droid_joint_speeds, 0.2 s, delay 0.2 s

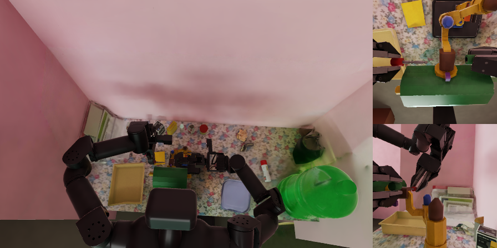R joints -24 -41 44 -89 -118 57 18, 350 -5 255, -1 100 -3, 3 -3 -100, 17. L joints -80 42 -93 -110 21 67 -86, 341 152 249, -49 -11 -86, -87 1 49, 16. Camera 65 -43 1399, 40 2 -92, 6 -100 1

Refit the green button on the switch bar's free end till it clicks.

[-0.01, 0.08, 0.03, 0.12, 0.16, -0.01, 0.18, 1.00, 0.00, -0.07, -0.01, 0.04, 0.00, 0.02, 0.00, 1.00]
